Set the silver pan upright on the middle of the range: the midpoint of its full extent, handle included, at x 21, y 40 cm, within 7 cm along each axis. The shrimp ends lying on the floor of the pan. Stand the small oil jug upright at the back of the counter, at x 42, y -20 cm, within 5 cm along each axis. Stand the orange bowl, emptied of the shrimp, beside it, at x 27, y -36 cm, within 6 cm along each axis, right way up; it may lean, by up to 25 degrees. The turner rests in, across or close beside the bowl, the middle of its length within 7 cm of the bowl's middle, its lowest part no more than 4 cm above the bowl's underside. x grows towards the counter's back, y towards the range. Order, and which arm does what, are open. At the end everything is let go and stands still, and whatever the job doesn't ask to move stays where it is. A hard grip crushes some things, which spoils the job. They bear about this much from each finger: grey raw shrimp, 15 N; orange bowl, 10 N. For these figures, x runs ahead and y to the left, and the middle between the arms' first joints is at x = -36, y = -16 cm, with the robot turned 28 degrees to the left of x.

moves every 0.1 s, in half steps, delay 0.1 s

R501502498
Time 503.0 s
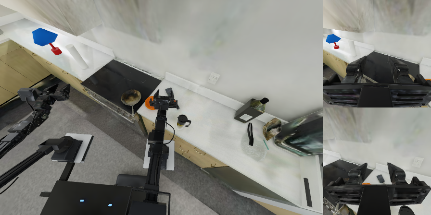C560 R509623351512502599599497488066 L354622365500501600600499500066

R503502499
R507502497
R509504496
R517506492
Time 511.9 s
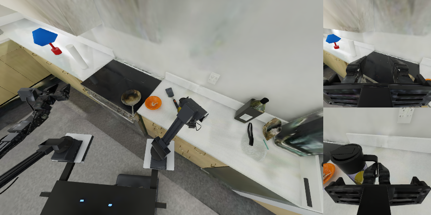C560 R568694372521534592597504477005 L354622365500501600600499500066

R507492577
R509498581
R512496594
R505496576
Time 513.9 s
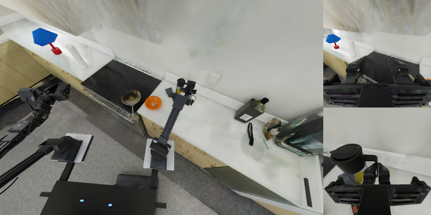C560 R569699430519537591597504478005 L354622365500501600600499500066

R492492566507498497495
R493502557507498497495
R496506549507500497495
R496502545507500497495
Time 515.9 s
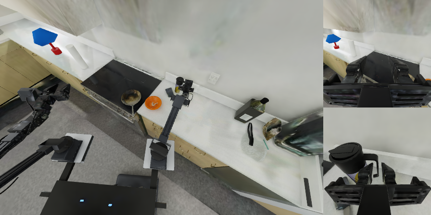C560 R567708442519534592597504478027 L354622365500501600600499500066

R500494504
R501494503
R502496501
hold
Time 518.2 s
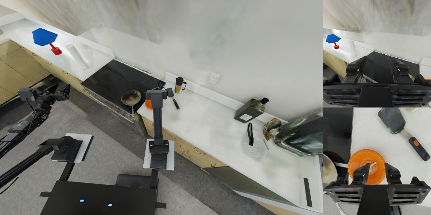C560 R494715399508596528593503463047 L354622365500501600600499500066

R434524462473502502500
R457522471480502502500
R468520476484502499500
R483514485489502498500
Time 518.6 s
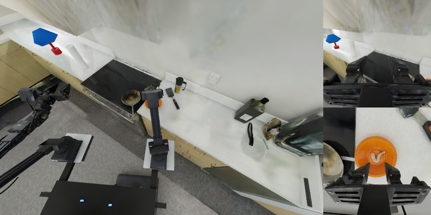C560 R484717395507598516592500462047 L354622365500501600600499500066

R493514489494500499500
R498512492
R501512491
R501512491
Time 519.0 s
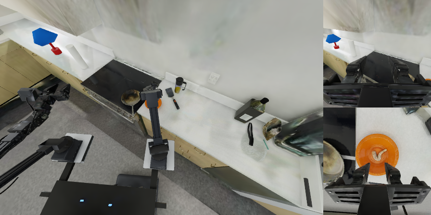C560 R483717394507599515592499462046 L354622365500501600600499500066

R501512491
R500510493
R500506493
R500504496
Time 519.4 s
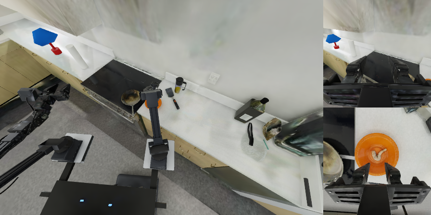C560 R483718394507599514592499462047 L354622365500501600600499500066

R500504496
R499502497
R499502497
R499502497
hold
R499518502499506502500
R497538505500512500500
R497560512500516500500
R495568523503516499500
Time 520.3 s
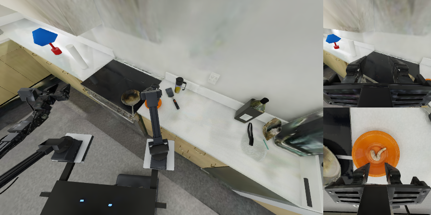C560 R483725393508599512590498456047 L354622365500501600600499500066

R497548520503510499500
R498534518
R500526519
R502522515
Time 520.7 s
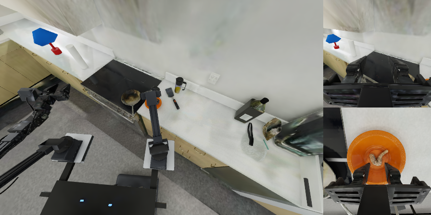C560 R483734394509599511588498452047 L354622365500501600600499500066

R502516515
R503506514503500502495
R502498513503500502495
R503498511503500499495
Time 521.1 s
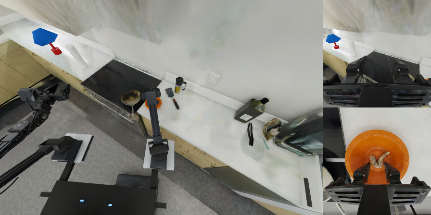C560 R482736395508599512587499452043 L354622365500501600600499500066

R505498510503500499495
R506498509501500498495
R505498508500500500495
R504498505500500500495
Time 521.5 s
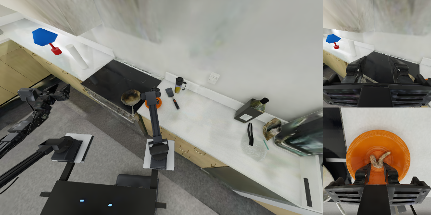C560 R483736396509599512588498452037 L354622365500501600600499500066

R504498505500502500495
R503498502500500500495
R502498504502500501495
R503498502502500501495
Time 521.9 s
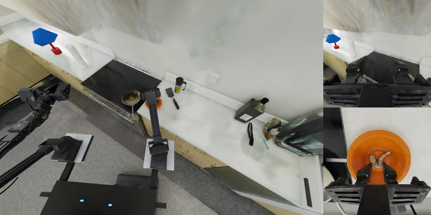C560 R482736396509599512588498452031 L354622365500501600600499500066

R503498502500500500495
R503498499500500500495
R500498500500500500508
R500492500
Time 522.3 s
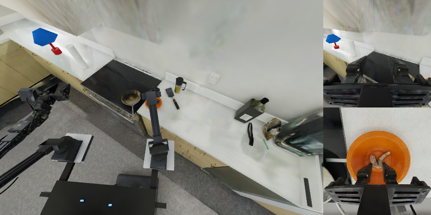C560 R483736396509599513588498452031 L354622365500501600600499500066

R500482500
R499458502
R499430502
R500408504
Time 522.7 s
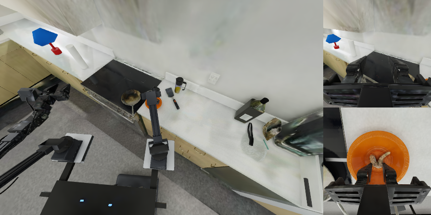C560 R483732396509599511588498452031 L354622365500501600600499500066

R499400502
R499430502
R498462499
R499484497
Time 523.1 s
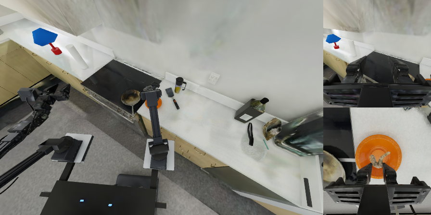C560 R483721396509599512588498452031 L354622365500501600600499500066

R498488499
R497486501
R497486501
R498490499
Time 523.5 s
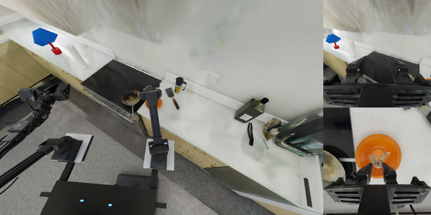C560 R483720396509599512588498452031 L354622365500501600600499500066

R498494499
hold
hold
hold
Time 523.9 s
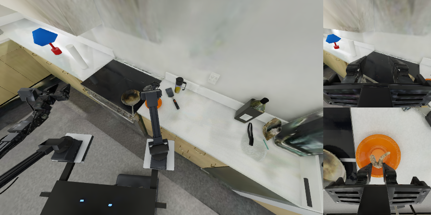C560 R483720396509599512588498452031 L354622365500501600600499500066

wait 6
R481500505503494499500
R463500507503488499500
R420498516507474500500
R384498525511460497500
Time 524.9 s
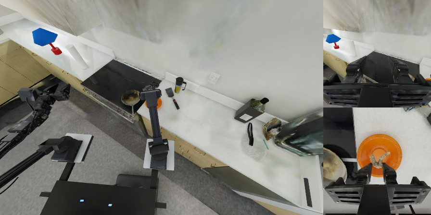C560 R479719397508599515590499456031 L354622365500501600600499500066

R357502530514452497500
R351508528511450497500
R354512528509452496500
R360510529511454497500
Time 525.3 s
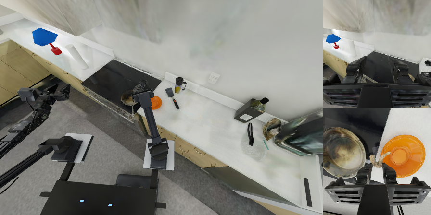C560 R455717403503597524599500484031 L354622365500501600600499500066

R371512526511456497500
R378512523509458496500
R399526523508468498500
R416540521507474497500
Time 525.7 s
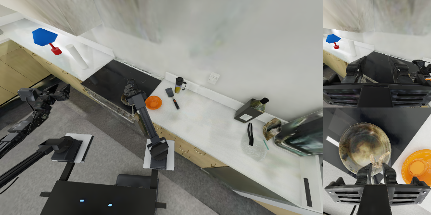C560 R434718408498595530600499509031 L354622365500501600600499500066

R442552518504484498500
R463558515501494498500
R478554512
R487548510
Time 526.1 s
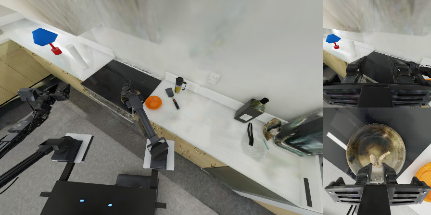C560 R428726411497595531599498515031 L354622365500501600600499500066

R489542507
R490534505
R492530502
R493526503
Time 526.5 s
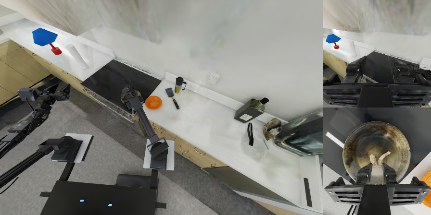C560 R427732411497595531599498515031 L354622365500501600600499500066

R492518505
R493512503
R493508503502498501518
R494508501502498501518
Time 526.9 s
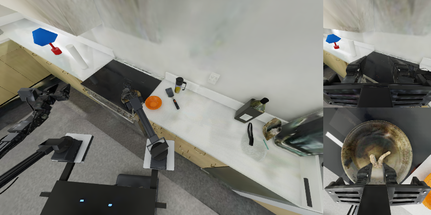C560 R427733412497595531599498515037 L354622365500501600600499500066

R494508501500498500512
R496506500
R497508498
R496504500
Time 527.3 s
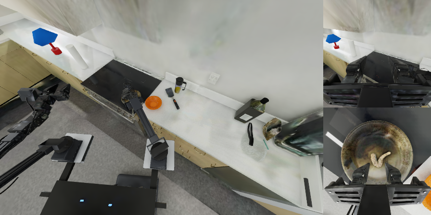C560 R427733412497595532599498515049 L354622365500501600600499500066

R496502500
R496500500
hold
hold
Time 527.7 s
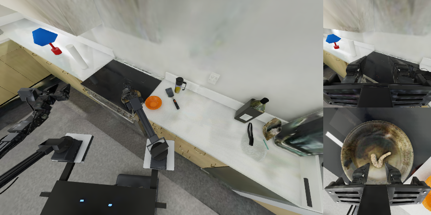C560 R426734412497595532599498515049 L354622365500501600600499500066

hold
R498476496500502507500 L511512502495504497500
R499452494499506513500 L522524502488508493500
R509406489497510524500 L550552507474516484500
R517368492499512532500 L572576509461522479500
R564382488499516537500 L585590510452524475500
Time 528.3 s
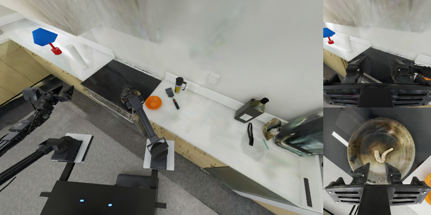C560 R424724408487595529599510514049 L361630366509514599599491493066

R607412483498520538500 L590590511446524476500
R627452480497522536500 L590590511444520480500
R627470480495522535500 L591588512442518483500
R615482477495520532500 L593588513441514489500
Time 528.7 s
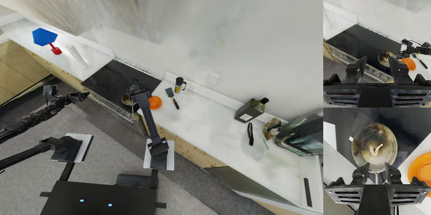C560 R442714404469591528595531507049 L377649367524546586596475487066

R606486473496518530500 L594590511440510491500
R611484472495518532500 L599594511440506498478
R619486470493520534500 L600596512443504505478
R632484469493522538500 L602596513451500515488
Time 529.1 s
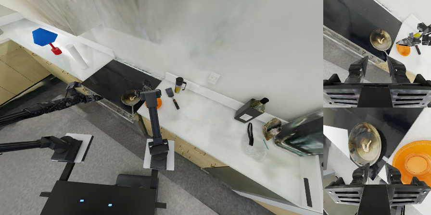C560 R459713400454584528588547500049 L394669368528575560594467496045

R641486465492524540500 L602598513457496520500
R645486462491522541500 L603596516469494528500
R642486460491520541500 L603596516477490530500
R634502458492518540500 L602594518492486532500
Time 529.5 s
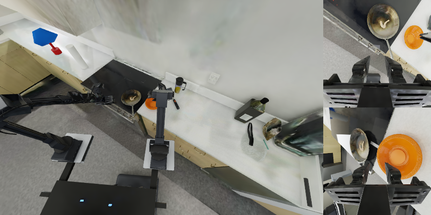C560 R483711396439573531574566490049 L411689369513591540598482510044

R628526452492518540500 L603590519502486532500
R598554455491514537488 L596578519514488527500
R573566465492512532488 L587566518520488521500
R544564478494510525493 L571546518521490515500
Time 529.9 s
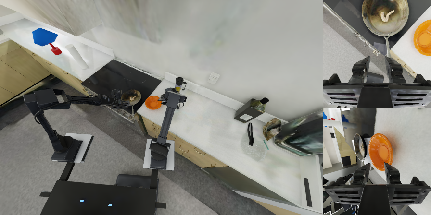C560 R501717389428561534558579481038 L426708371491591541598500521044

R525556482496508521500 L558530517521492511500
R516542486498506515500 L542512516518494504500
R515532488499506513500 L534502514515496502500
R514518492499506509500 L526488511510500499500
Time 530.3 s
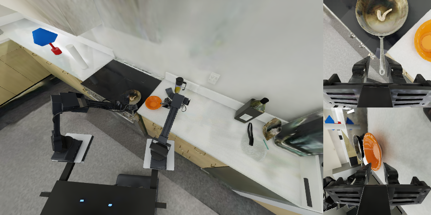C560 R503725388424555534551584479038 L433716372484586548597504526044

R511508493500504504500 L518478509508500498500
R510504492 L515472509508500495500
R509504494 L512474507505500496500
R509504494 L513474506505500496500
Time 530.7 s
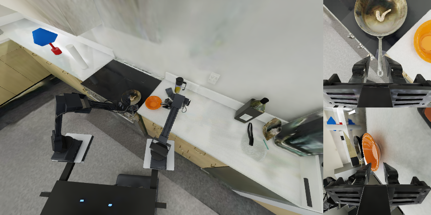C560 R504726388423554535550584478038 L433717373483586549597504526044

R509504494 L513474506505500496500
R509502494 L510474506505500496500
R504502493 L510478506
R500502496 L509482505
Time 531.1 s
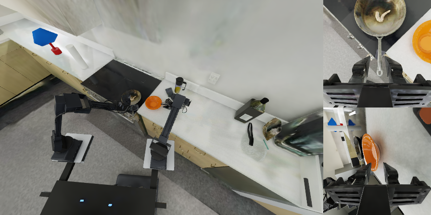C560 R505726387424554536549584478038 L434715373484585550597503526044

R498502496 L505488503
R496502495 L503492502
R498502496
hold
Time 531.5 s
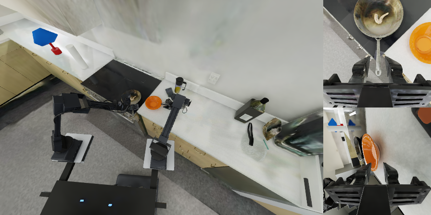C560 R505726387424553536549585478038 L435714373485585551597502526044

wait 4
R488506504 L498516508
R479510511 L497530517
R463520517 L491558530
R449524525 L480582537
